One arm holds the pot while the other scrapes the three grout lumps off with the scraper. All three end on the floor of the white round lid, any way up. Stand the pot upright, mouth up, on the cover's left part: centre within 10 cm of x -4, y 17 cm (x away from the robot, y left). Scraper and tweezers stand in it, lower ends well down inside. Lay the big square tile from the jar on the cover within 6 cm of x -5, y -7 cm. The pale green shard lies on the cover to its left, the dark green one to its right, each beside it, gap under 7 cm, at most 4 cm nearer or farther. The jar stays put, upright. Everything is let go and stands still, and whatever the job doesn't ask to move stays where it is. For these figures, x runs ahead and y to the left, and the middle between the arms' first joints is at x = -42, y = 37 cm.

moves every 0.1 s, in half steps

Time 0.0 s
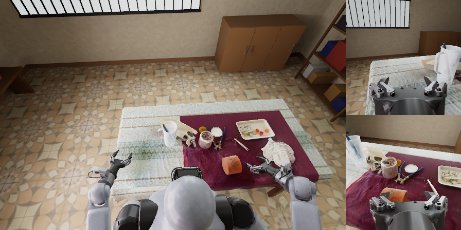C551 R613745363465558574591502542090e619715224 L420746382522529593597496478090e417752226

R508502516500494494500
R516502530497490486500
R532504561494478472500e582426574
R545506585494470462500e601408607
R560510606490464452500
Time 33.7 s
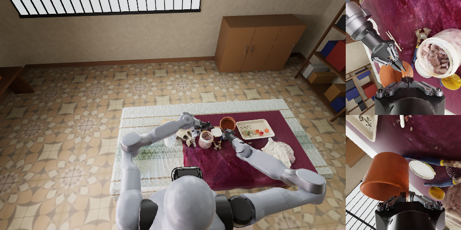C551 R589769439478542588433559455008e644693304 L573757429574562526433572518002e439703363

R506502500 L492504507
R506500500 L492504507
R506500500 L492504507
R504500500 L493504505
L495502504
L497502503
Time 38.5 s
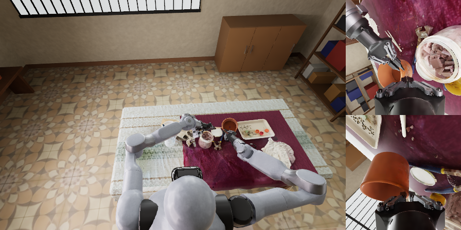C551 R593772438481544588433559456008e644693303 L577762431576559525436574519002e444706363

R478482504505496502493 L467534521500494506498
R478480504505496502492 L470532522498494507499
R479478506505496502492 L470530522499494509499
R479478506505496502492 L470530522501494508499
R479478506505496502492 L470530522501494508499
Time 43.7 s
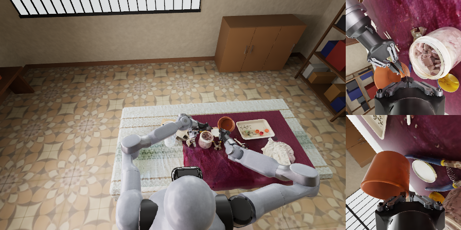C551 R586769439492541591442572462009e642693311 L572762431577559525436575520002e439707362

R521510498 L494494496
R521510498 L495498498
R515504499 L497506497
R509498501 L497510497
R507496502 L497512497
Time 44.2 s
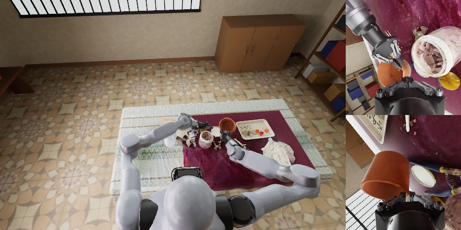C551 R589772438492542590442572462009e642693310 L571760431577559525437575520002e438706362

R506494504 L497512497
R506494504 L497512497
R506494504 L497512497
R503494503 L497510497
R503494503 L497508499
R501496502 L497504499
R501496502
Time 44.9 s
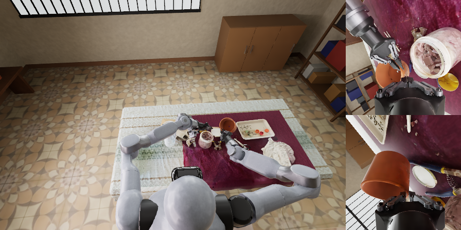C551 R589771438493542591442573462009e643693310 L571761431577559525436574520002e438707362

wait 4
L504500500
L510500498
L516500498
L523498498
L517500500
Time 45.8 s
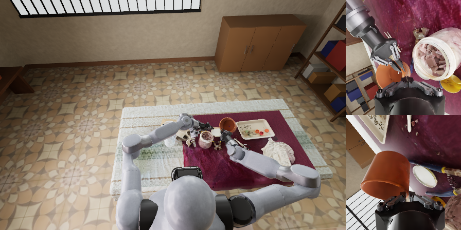C551 R589771439493541591442573462009e643693310 L573761430576560525436574519002e440707362

L511502502
L509500501
L506498500
L506498500
L506498500
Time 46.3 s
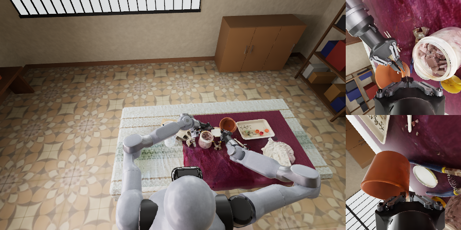C551 R589771439493541591442573463009e643693310 L574762431576560525435574519002e441707363

L504498499
L504496499
L504496499
L504496499
L504498499
L504498499
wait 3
R500498500 L503496501
R504496500 L501494504
R504496500 L506494504
R504494500 L511494506
R496492501 L503500507
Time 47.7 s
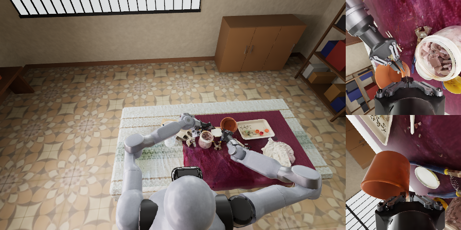C551 R591770439494541591442573463009e643693309 L576761431577560524436574519002e443707363

R486490503 L493506509
R478486504 L485512510
R474484504 L479518512
R476482505 L475524514
R477480507 L472528517
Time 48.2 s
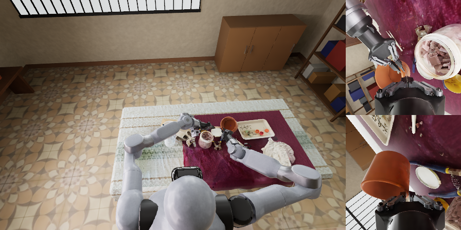C551 R591769439495543590443573462009e643693309 L576761432578558524438576521002e442707363

R481478507 L468532518
R486476508505496502492 L465536520498496505498
R491474510505498502492 L461540521498496507498
R494472511505498502492 L460542524500494506498
R507484508 L468530518
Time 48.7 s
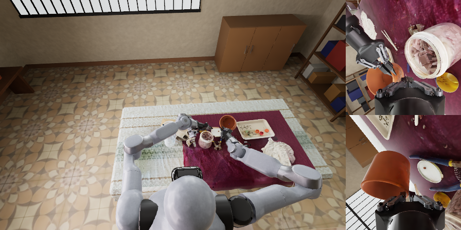C551 R589766440492541591442573462009e643692309 L572766434578558524437575520002e441709362

R517492504 L470524516
R517494504 L475520514
R510496505 L479514512e496492501
R508496503 L484510508
R507498502 L485508510
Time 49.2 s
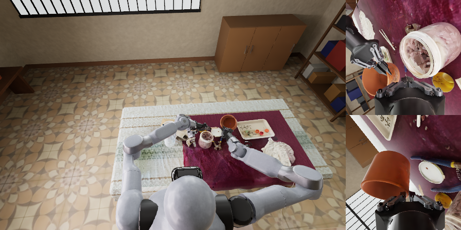C551 R590765441493541591442573462009e643692308 L570767435578558524437575520002e440709362

R507498502 L486508509
R507498502 L486508508
R507498502 L488508507
R505498502 L491504505
L496502501
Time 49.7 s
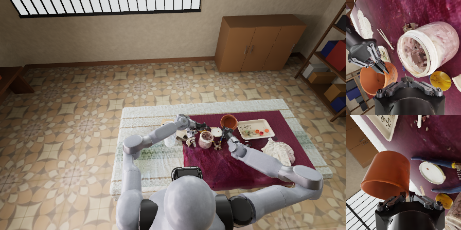C551 R591765441493541591442573463009e643692308 L569768436577559525436575519002e440708362

L496502501
hold
hold
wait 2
R495502493 L500492494
R489504487 L500486489
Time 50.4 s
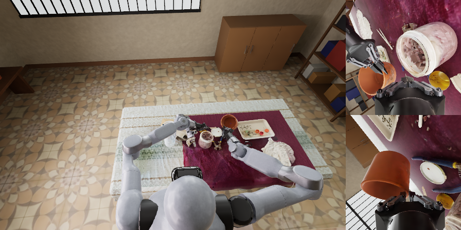C551 R591765441494540591442573464009e643692308 L568768435576560525436574519002e439708362

R478512476 L502470476
R472520466 L504460466
R476522466 L511458468
R482518475 L519462471
R492512486 L520476484
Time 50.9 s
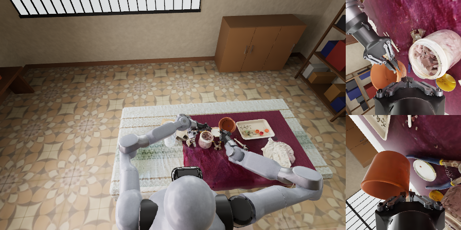C551 R586767435493540591442573464009e643693307 L570760429576559525436574519002e436705362

R495510491 L522488496
R498508494 L517498500
R499506496 L515500499
R499506496 L507500502
R499506496 L506500498
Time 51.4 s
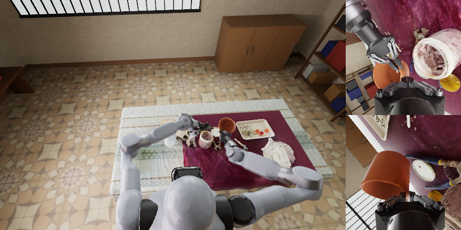C551 R586767435493540591442573464009e643693307 L572759430576559525436574519002e438705362

R499506496 L506500498
R499506496 L506500498
R499504496 L505500496
L505500496
L505498496
L505498496
L503498497
L503498497
L503498497
L503498497
L503498497
L502500495
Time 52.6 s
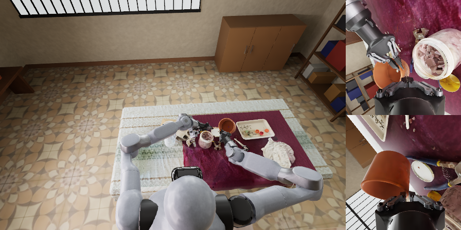C551 R586768435493541591442573463009e643693307 L572760430576559525436574519002e438705362

L501502491
L504504494
L506506498
R491494504 L503508503
R486490503 L498510505
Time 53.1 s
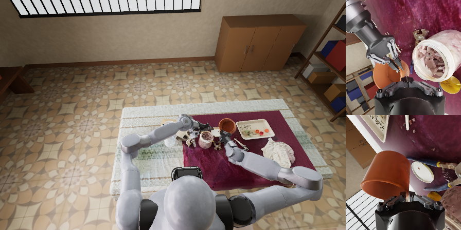C551 R586768434494541591442573463009e643693307 L573761429577559525436574519002e438705362

R481484505 L490514508
R477478507 L485518510
R478474509 L479522512
R478472510503496503492 L475526514
R483470511505496502492 L474530516
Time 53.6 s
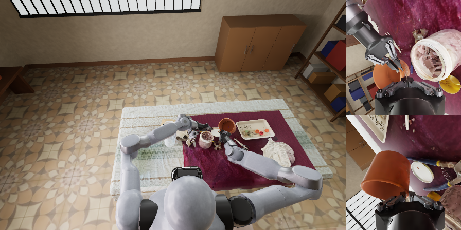C551 R586768435495543590443572462009e643692308 L572761430578557524438576520002e437707362

R487468511505496502492 L470534518498498507498
R492466514505496502492 L467538519498496507498
R498462516507498502492 L464540522500496506498
R504468516507500502492 L467536519500496504499
R520490507 L468522523
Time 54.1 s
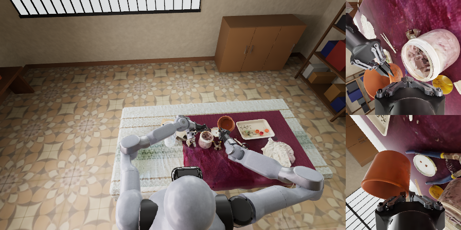C551 R584763436492541591442572462009e643692307 L568766431578558523437575520002e437708362

R519492506 L475518518
R515492507 L480514514
R513494506 L483510513
R513494506 L483510513
R510494505 L483510513
R510494505 L483510513
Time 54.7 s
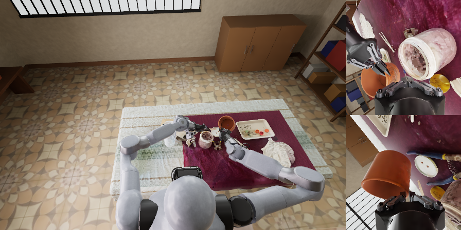C551 R585763436492541591442572462009e643692307 L567767432577559524437575520002e436708361

R510494503 L486508509
R508496503 L491506505
R503498503 L497502503
L497502503
hold
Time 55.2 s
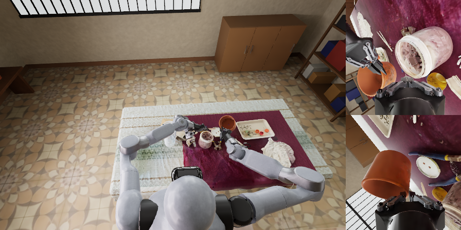C551 R586762437493541591442573463009e643692307 L566768433577559524436574519002e436708361

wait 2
R493506503 L501492497
R485510506 L501484497499500503499
R479516508 L507466497497502503499
R481518507 L514450497
R489512504 L521452498499502503499
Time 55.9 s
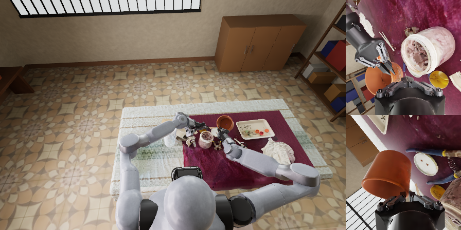C551 R582764439493540591442573463009e642692311 L566763433575562523434573518002e437705362

R498508501 L525462497
R504504499 L528476500
R502504499 L523488504
L517498504
L511498502
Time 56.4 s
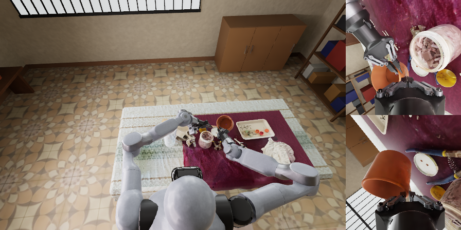C551 R582765439493540591442573463009e642692312 L570760434574563522433573518002e441703363

R499504496 L508498499
R499502496 L507496497
R497502499 L507496497
R497502499 L507496497
L506496498
L506496498
L506496498
L506496498
L504496499
L504496499
L504498499
L504498499
L502498499
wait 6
L503500501
L504502500
R492496501 L501508502
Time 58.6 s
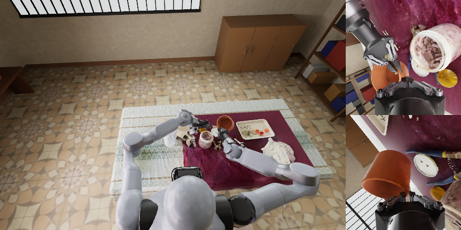C551 R583765439494541591442573464009e642692312 L571760434575563522434573518002e442703363

R485490501 L495510504
R482484503 L488514509
R479478506 L483518511
R479476506 L477524513
R479474508 L473528514
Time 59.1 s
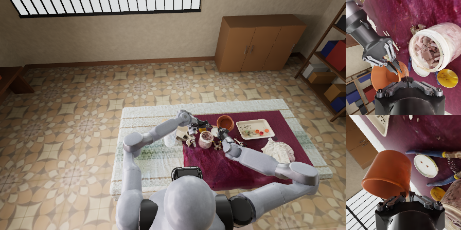C551 R583765439495542590442573463009e642692313 L571760434576561521436574519002e441704363

R484472508 L470532516500496504499
R487470511 L466534517500496504499
R494468513505498502492 L463538521498496507499e493496498
R499466513507498502492 L459542522499494509499e494496500
R502462516507498502492 L458544525502494510498
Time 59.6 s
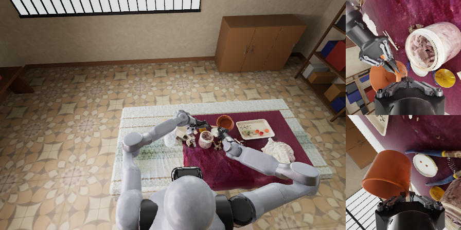C551 R581763440492543590442572461009e642691312 L568763436577560521436575519002e440704363

R506462517507498502492 L457544523501494508499
R523482510 L469526514
R524488508503506497492 L475520512
R520490507503504497492 L479516508
R516490509 L479516508
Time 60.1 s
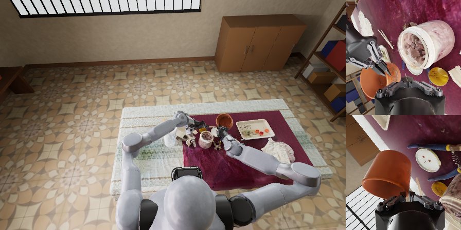C551 R581761440491542590443572461009e642691311 L566765437576561522436574518002e440705363

R516490509 L479516508
R518490508 L479516508
R515492505 L485514506
R510494503 L491508504
R505496502 L494506502
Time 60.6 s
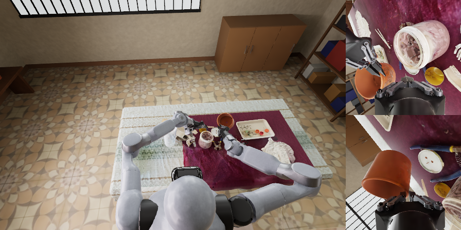C551 R583760441493541591443573462009e642691311 L564767438575562523434573518002e439705363

R503498501 L496502501
hold
hold
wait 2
L495488498
L490478495
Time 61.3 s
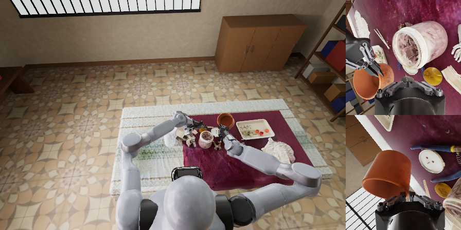C551 R583760441493541591443573463009e642691310 L563767438574563523433573517002e438704362

L479448495
L471428492
R499498481497496503492 L468416478497500503498
R501496463493494505492 L471420462494498507499
R501492423485486510492 L481428439489496511499
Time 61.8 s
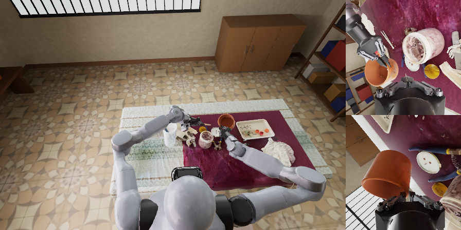C551 R583759436488545589442570457009e644692302 L554751432571567521430571512002e429695361

R497488392478478515492 L486440424484492515499
R506480369475474518492 L492444411481492518498
R501474363473470519492 L493448409479492519499
R500472365473472519492 L493456409479490519498
R497476368471472520492 L492464407480490520498
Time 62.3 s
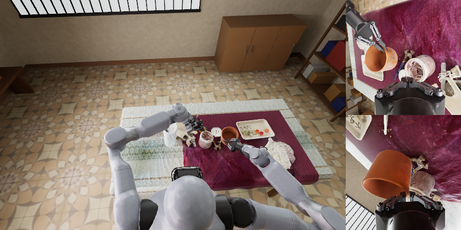C551 R584757401460561568448546428009e645698267 L550741410557581513419558490002e426682359

R475496377475472518492 L495472401480492520499e511476500
R456514390477476517492 L500478399479492519498e517486504
R426540396476478516492 L502484394479490517499
R411552401479480512492 L499486396479490519499
R410560410483482511492e502476499 L500486404481494518499
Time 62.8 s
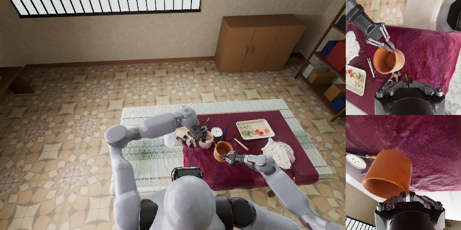C551 R572762378442566548458526413009e642699255 L548737387542591502413541473002e429676360

R421560421485486510492e503474507 L499488413483494517499
R445552446489492506492 L500492438488494513499
R460544462493494505492 L501494459492498507499e514460492
R477528479 L501496480e507458491
R486518486
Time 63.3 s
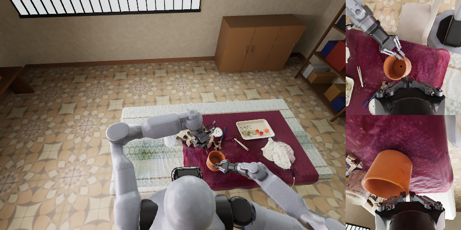C551 R561774366437566540463519409009e642695257 L547736373533594493411529465002e433668359

R491508493498500501526
R493504492498500501526 L504500499
R495502491498498501522 L506498498e504480494
R496504491496498501507 L504498499e504480494
R497504493
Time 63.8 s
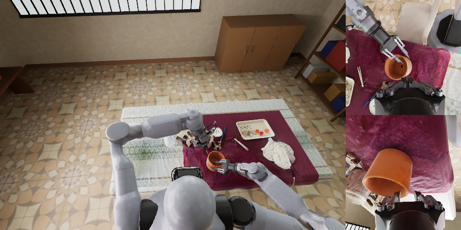C551 R560774366437566540463520409034e642695257 L548736373533594493411529465002e434666358

R497504493
R498504494
R498504494
R499502496
hold
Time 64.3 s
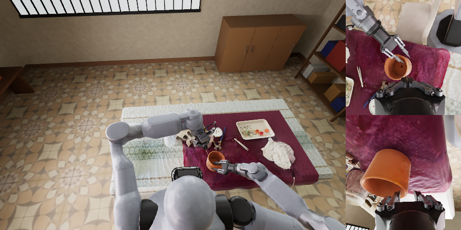C551 R560775366436566539463518409034e642695257 L548736373533594493411529465002e434666358

hold
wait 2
R500488500
R500476500
R513456512502504499500
R529444521499508498500
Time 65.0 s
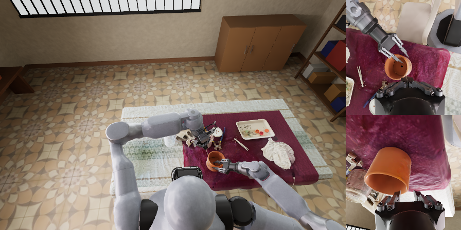C551 R561771366436567539462517409034e642696255 L548736373533594493411529466002e434665358

R563448542494514496500
R589460560492518495500
R614472574491522493500
R621478576488526492500
R626486578488528492500
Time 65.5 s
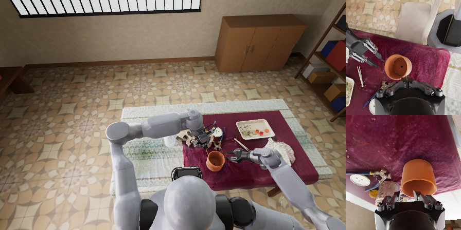C551 R586762380448575541447509416034e643697261 L548736373533594493411529466002e434665358

R624490577489526494500
R620512574486526492500
R618528573486528492500
R616548567485528493500
R617564565485530493500
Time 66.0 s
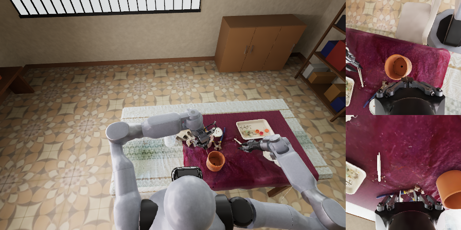C551 R614769398463583542429503430034e646694276 L548736373533594493411529466002e434665358

R608564559485528493500
R601560551485524493500
R575544540489518494500
R553532527493514494500
R526514512497506497500
